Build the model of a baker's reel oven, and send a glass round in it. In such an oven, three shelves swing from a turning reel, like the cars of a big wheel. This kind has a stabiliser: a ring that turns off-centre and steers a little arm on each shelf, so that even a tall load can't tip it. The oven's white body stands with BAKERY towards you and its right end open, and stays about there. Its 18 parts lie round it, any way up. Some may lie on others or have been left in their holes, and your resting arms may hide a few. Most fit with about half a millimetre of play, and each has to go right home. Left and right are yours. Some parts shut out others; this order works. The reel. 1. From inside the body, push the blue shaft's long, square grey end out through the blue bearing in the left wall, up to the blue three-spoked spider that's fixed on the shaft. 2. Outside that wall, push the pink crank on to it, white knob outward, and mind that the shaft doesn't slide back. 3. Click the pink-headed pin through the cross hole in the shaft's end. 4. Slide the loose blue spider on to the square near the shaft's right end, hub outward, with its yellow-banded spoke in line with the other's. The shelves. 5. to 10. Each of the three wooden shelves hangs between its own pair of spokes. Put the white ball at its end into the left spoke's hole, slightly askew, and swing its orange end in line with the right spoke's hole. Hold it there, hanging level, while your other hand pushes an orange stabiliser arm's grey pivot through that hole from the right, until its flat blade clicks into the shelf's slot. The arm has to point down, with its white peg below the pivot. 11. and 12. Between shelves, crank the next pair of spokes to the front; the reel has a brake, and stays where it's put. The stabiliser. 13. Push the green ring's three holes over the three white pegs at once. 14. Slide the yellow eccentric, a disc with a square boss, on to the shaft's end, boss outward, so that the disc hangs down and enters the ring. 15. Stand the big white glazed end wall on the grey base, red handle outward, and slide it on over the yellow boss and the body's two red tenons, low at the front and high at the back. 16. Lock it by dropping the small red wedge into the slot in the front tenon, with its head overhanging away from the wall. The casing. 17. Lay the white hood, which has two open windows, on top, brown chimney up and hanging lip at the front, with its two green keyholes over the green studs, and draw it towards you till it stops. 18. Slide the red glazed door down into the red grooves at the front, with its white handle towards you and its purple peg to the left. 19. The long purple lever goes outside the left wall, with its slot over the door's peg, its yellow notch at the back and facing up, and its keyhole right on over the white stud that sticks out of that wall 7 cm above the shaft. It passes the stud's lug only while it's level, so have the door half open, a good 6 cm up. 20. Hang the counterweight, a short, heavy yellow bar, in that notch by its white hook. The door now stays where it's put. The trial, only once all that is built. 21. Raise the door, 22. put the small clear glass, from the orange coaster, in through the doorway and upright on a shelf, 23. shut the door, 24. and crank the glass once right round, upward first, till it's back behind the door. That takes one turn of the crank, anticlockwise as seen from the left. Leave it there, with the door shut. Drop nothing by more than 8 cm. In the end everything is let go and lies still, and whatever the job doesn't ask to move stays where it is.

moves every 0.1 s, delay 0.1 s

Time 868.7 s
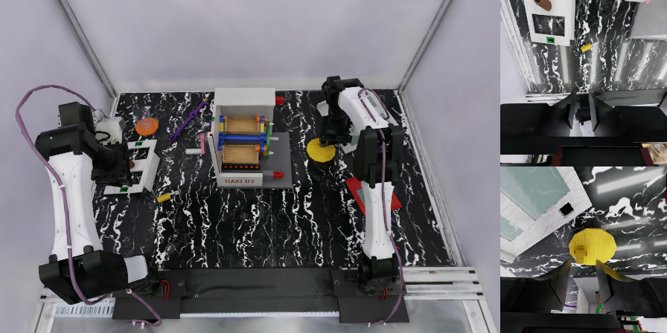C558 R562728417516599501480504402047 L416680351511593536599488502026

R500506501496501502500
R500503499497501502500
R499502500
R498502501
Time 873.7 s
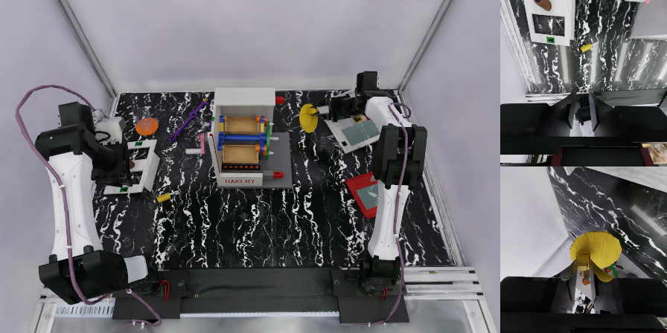C558 R551712438440564548512566426021 L416680351511593536599488502026

R482440506542483516490
R481440502542482516490
R479446492541481516490
R478449485540480516490
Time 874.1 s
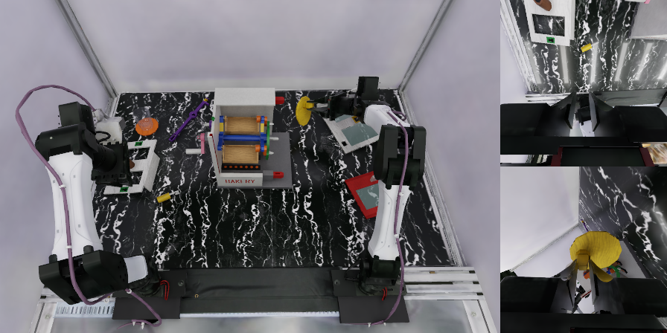C558 R547707440428543554508583445021 L416680351511593536599488502026

R477457474539478515490
R475464465537476513490
R476473456535474511490
R477483449533474509490
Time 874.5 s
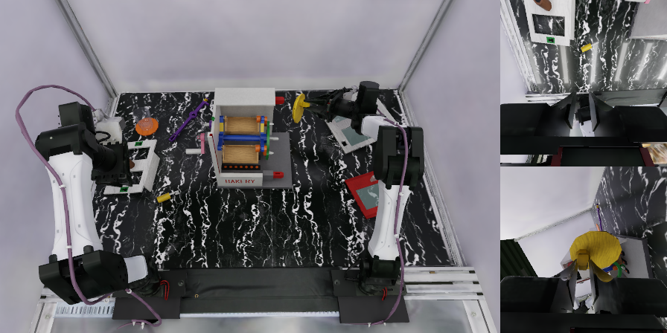C558 R543702436416519552501594467021 L416680351511593536599488502026

R481489458526479506490
R481500455521480504490
R482505454518481502490
R484506457516483502490
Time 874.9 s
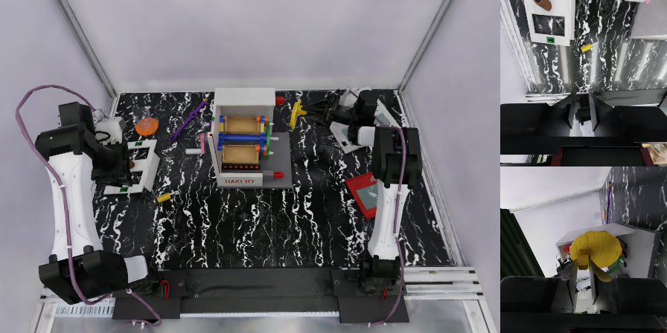C558 R540701427409505540498598482021 L416680351511593536599488502026

R485509457515484501490
R487509459514485501490
R488508460513486500490
R489507463513488500490
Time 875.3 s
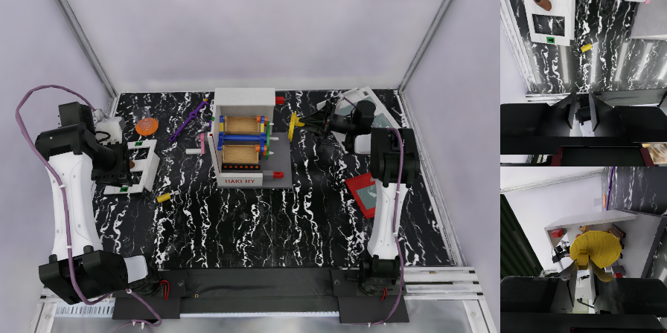C558 R537705418405501531497599487021 L416680351511593536599488502026

R491504471512490500490
R489503475510491500490
R487503478509492500490
R486503479508493499490
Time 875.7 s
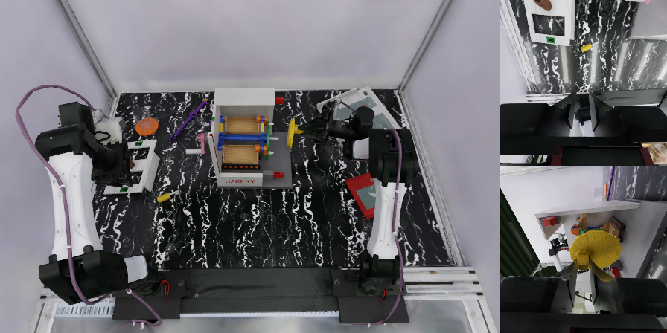C558 R536706413403499525497600491021 L416680351511593536599488502026

R486503479508493499490
R487504480507494499490
R488503481508494500490
R488502481509494500490
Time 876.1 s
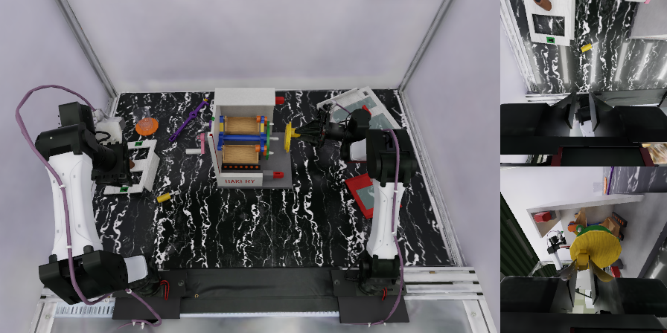C558 R533708410403499522497599490021 L416680351511593536599488502026

R490501484509495500490
R492501485508495499490
R494501486507496499490
R495501487506496499490
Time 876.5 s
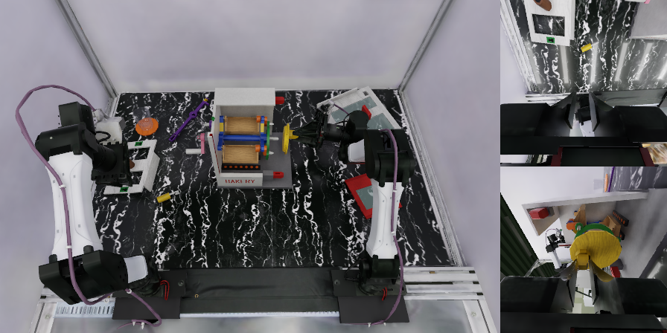C558 R532708409402499521497600492021 L416680351511593536599488502026

R495501487506496500490
R495500488506496500490
R496499489506497500490
R497499492505497500490
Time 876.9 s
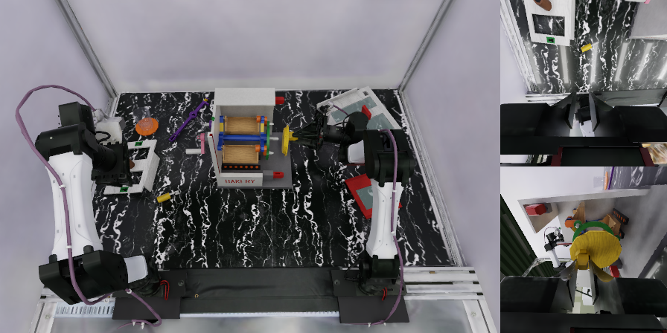C558 R531708407402498519497600494021 L416680351511593536599488502026

R499498496503499500490
R500498500
hold
hold
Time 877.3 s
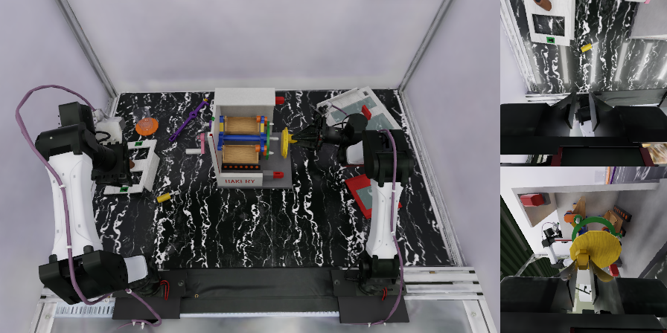C558 R531708405401498517497600498021 L416680351511593536599488502026

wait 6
R497500501
R494500500500500500490
R492500500
R491500500
R494500501
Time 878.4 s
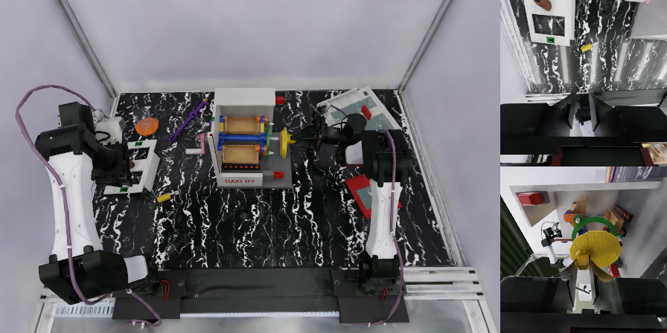C558 R529708405401498516497600498021 L416680351511593536599488502026

R497500502
R499501503
R499500503
R499501502
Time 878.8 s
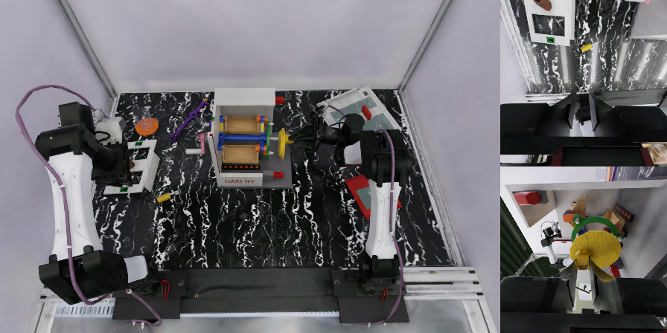C558 R528708405401498516497600498021 L416680351511593536599488502026

hold
hold
hold
R497500500
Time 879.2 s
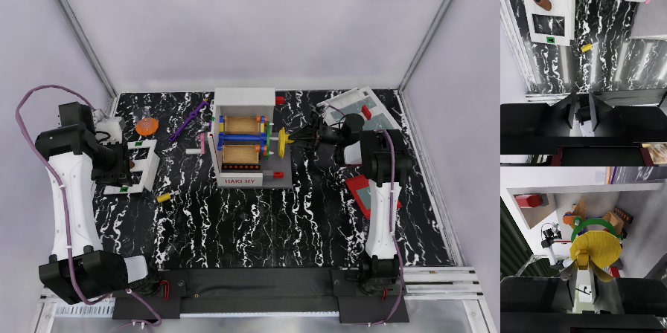C558 R528708405401498517497600498021 L416680351511593536599488502026

R496500500501500499490
R494500500
R494500500
R494497500
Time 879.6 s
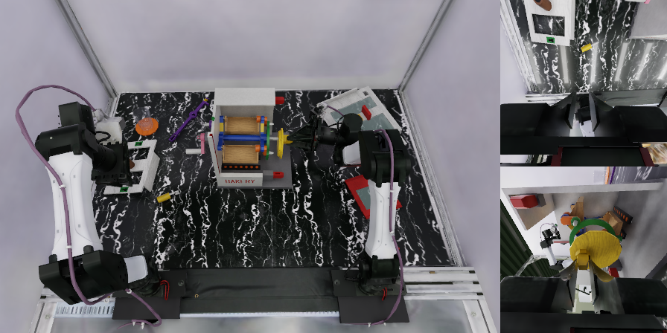C558 R527709405401498517498600498021 L416680351511593536599488502026

R492497499
R492497499
R492497499
R492497499
R492497499
R493497499
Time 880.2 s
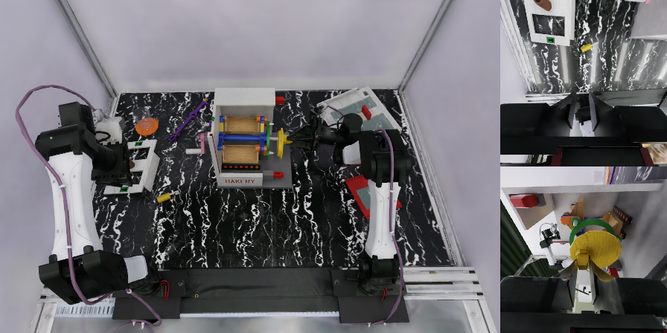C558 R527709405401498517498600498021 L416680351511593536599488502026

R493497499
R493497499
R493497499
R493497499
R493497499
R493497499
R493497499
R493497499
R497497499
R502496499500499500490
R499498500498499500490
R497499501497500500490
R497498499497500500490
R497496498497499500490
R497496499502500500490
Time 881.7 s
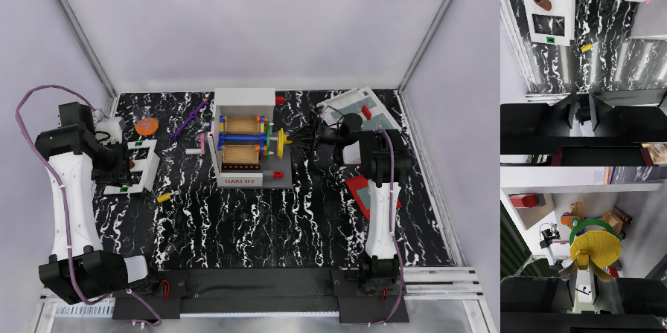C558 R527709405401499517498600498021 L416680351511593536599488502026

R497495499508500500490
R497496500502500500490
R497497501495499500490
R497497501496499500490
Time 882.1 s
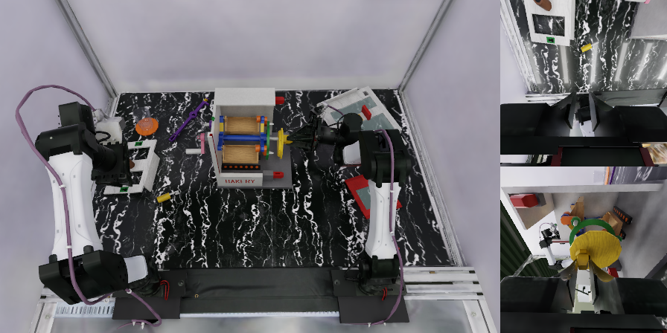C558 R527709405401499517498600499021 L416680351511593536599488502026

R497496501498500500490
R497496501504500500490
R497497500509500500490
R496497500505500500490
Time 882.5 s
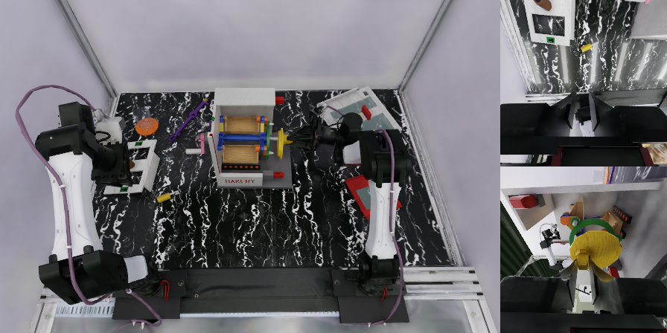C558 R527709405401499517498600497021 L416680351511593536599488502026

R494496500501500500490
R495497500
R495497500
R495497500
R495497500
R495497500
R495497500
R495497500
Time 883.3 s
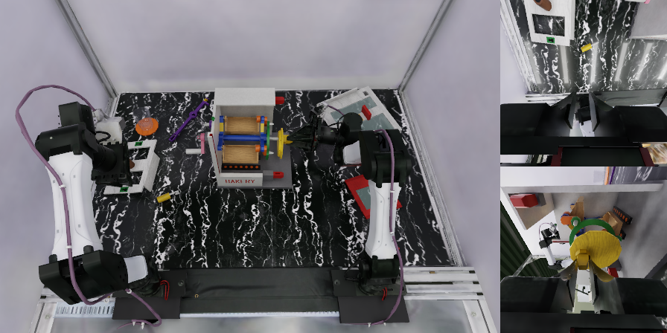C558 R527709405401499517499600499021 L416680351511593536599488502026

R495497500
R495497500
R495497500
R495497500
R495497500
R495497500
R499497500
R502497499
R499499500499500501490
R497500501498500501490
R497499499
R497497497498500501490
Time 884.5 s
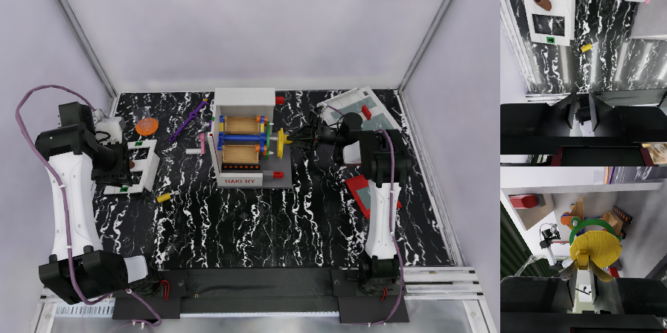C558 R527709405401499517498600497021 L416680351511593536599488502026

R497496498503500500490
R498495499509500500490
R498496500503500500490
R498497502497500500490
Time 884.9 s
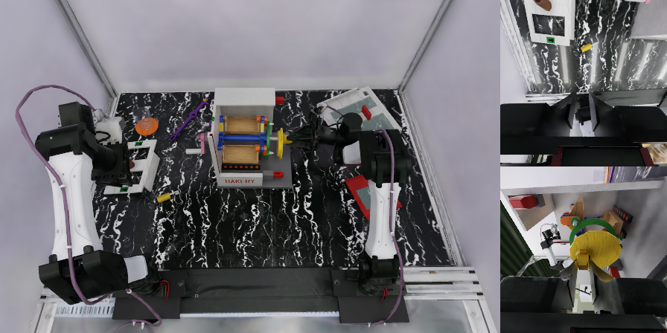C558 R527709405401499517498600497021 L416680351511593536599488502026

R498498502498500500490
R498497503500500500490
R498498502506500500490
R498499501511500500490
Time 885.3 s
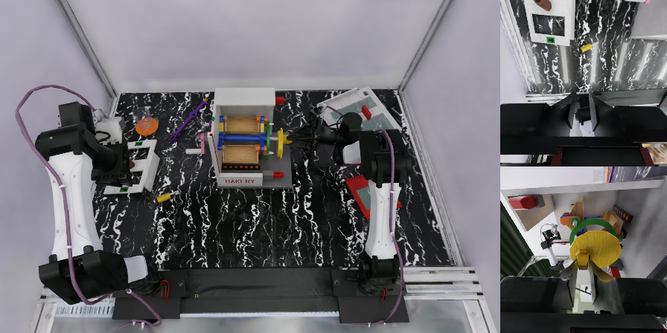C558 R527709405401499516498600496021 L416680351511593536599488502026

R497498500507500500490
R496498500502500500490
R497499501
hold
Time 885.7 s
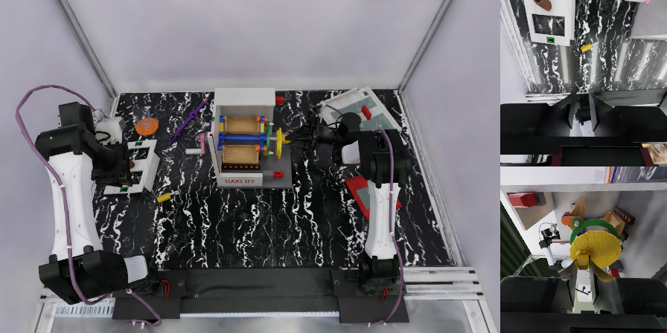C558 R525708405401499516498600499021 L416680351511593536599488502026

R503500501
R506500501
R507501501
R507500501
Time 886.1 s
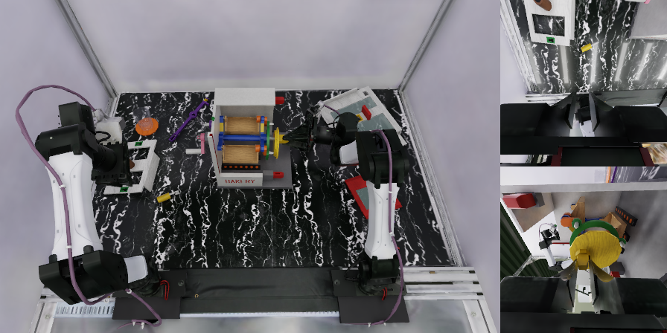C558 R524708405401499517498600499021 L416680351511593536599488502026

R507501501
R506501500
R505500500
R505500500
R504500500
R504500500
R503500500
hold
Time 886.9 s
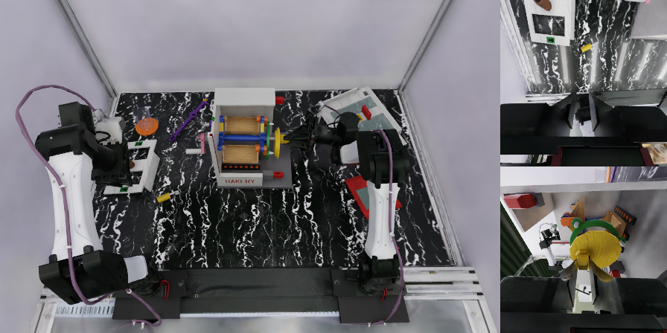C558 R524708405401499516498600498021 L416680351511593536599488502026

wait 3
R500500500
R502500501
R500501501499500500490
R497502501498501501490
R497501500
R497500499498500501490
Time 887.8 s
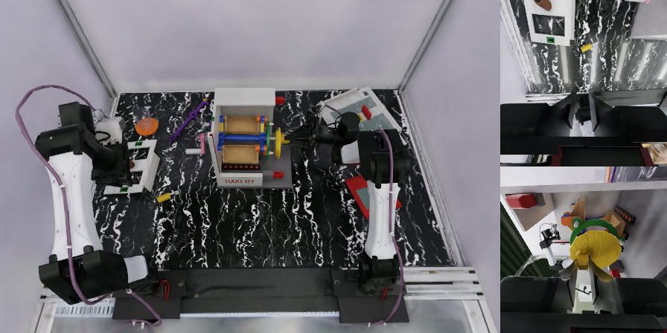C558 R525708405401499516498600497021 L416680351511593536599488502026

R497499499504500500490
R497499499509500500490
R498500500503500500490
R497501501495499501490
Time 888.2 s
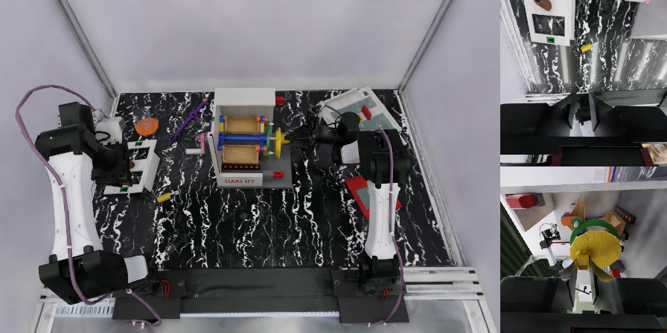C558 R525708405401499516498600498021 L416680351511593536599488502026

R498500501497500501490
R497500501499500501490
R497500501506500500490
R497501500511500500490
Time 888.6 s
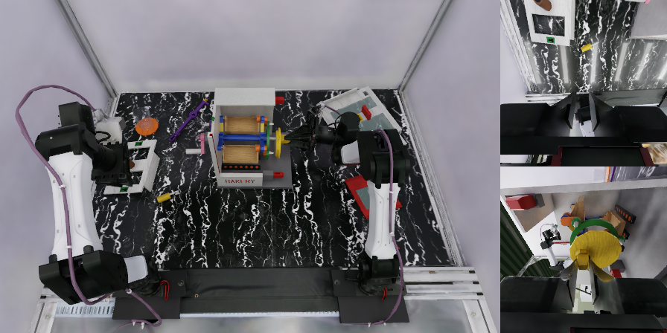C558 R525708405401499516498600496021 L416680351511593536599488502026

R496500500507500500490
R495500500502500500490
R495500500
R495500500
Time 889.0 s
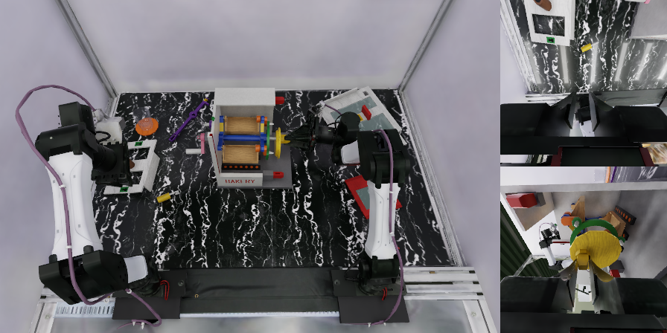C558 R525708405401499516498600498021 L416680351511593536599488502026

R495500500
R495500500
R497500500
R497500501
R498500501
R498500501
R498500501
R498500501
R498500501
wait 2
R495500501
R490500502
R487500501
R486500501
R493500501
R494500501
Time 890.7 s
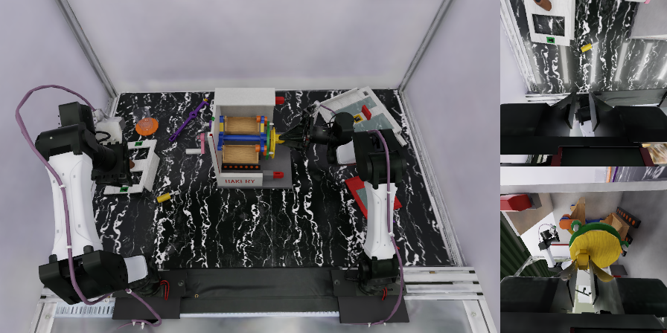C558 R520708405401499517498600498021 L416680351511593536599488502026

R495500500
R494500500
R493500499500498500490
R492500499
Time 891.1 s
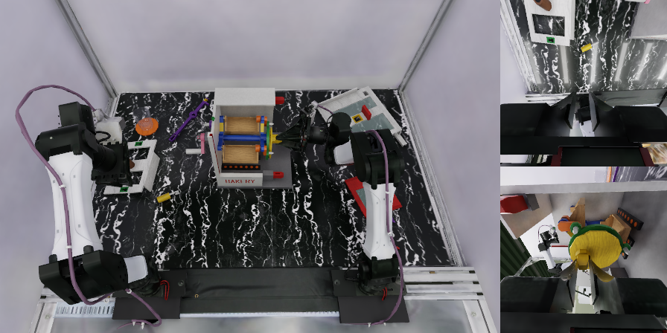C558 R518708405402499517498600498021 L416680351511593536599488502026

R492500499
R494500498
R494500498
R494500498
R494500499
R494500498
R494500499
R495500499
R494500499
R495500499
R495500498
R494500498
R494500498
R494500498
R497500499
R500500500500500500490
R500500500500500500524
R500500500500500500524
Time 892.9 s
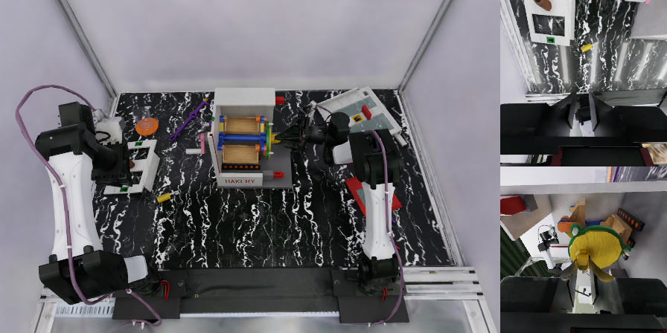C558 R517708405401499517498600498021 L416680351511593536599488502026

R500500500500500500522
hold
R504500501
R504500501
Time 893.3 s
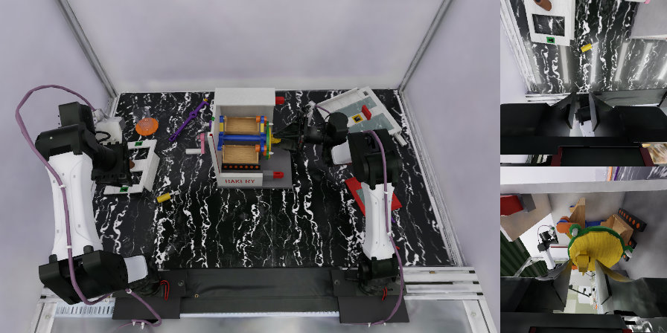C558 R516708405401499517498600498044 L416680351511593536599488502026

R504500501
R503500500
R502500499
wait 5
R508499495501498500500
R514498489502495500500
R525499488502496500500
R533501488502498500500
R536506500504505498492
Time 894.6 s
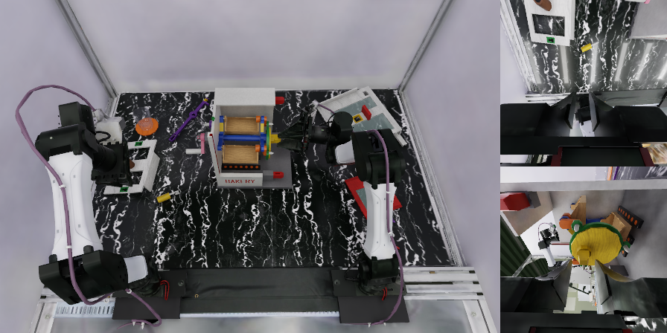C558 R521708405401498515498600499044 L416680351511593536599488502026

R534510511506510496492
R521507510507509496494
R514507518508511494500
R510507528510515491500
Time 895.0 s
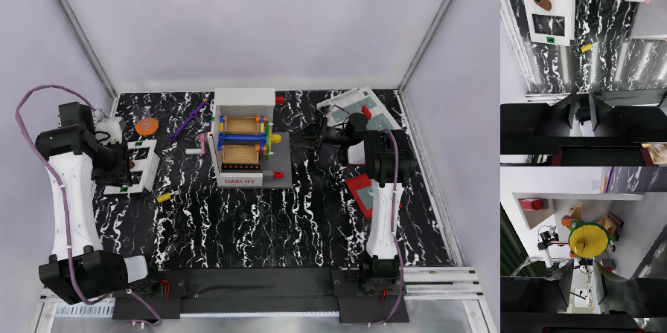C558 R532711408403500522501600502036 L416680351511593536599488502026

R508504525509513492500
R511500534512515490500
R516496540516517488500
R520494545518518485500
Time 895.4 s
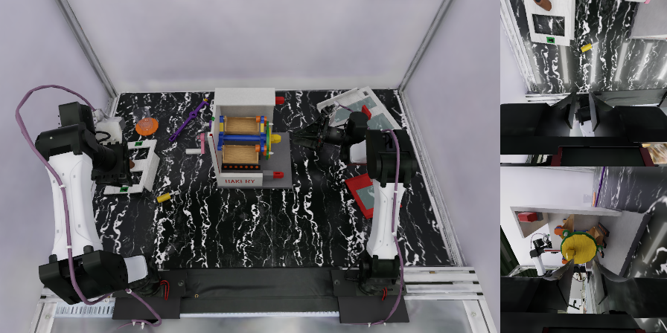C558 R534715414406505533508599507036 L416680351511593536599488502026

R523495547519519482500
R526495544518518480500
R527495542518517478500
R529494539517515476500
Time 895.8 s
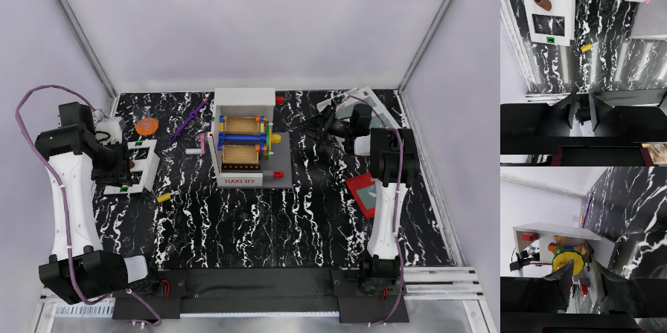C558 R540718426414513548524595517036 L416680351511593536599488502026

R531494537517514475500
R533494533516512474500
R535494530514511473500
R537493526513510472500
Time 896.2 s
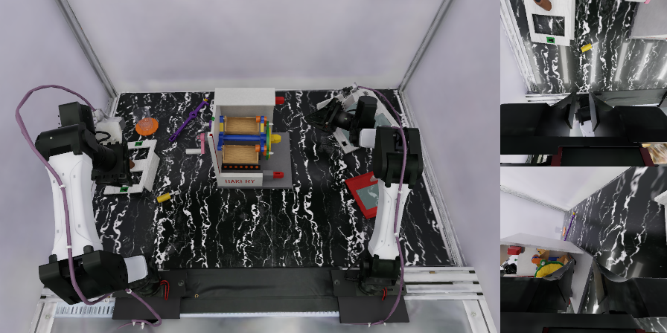C558 R549720436424524561546586524036 L416680351511593536599488502026

R538491524512509471500
R539490520511508470500
R540489518510507469500
R541488514509505469500
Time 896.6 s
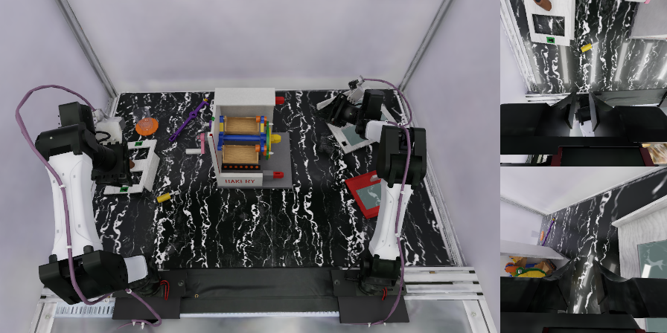C558 R559723443436536568567570525036 L416680351511593536599488502026

R542487511508504468500
R543485508507502468500
R544484505506501468500
R544482502504500468500
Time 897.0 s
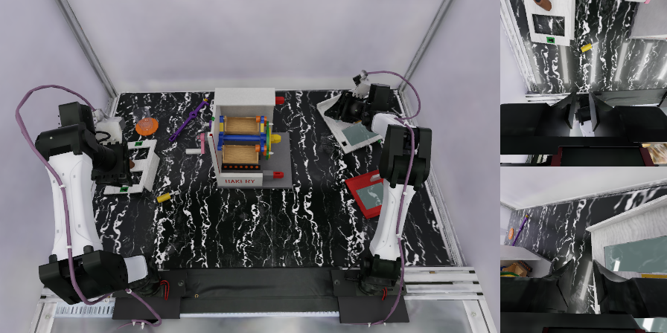C558 R570724446450549571584549525036 L416680351511593536599488502026

R544481499503499468500
R543478497502498469500
R541475495502497470500
R540472495502497472500
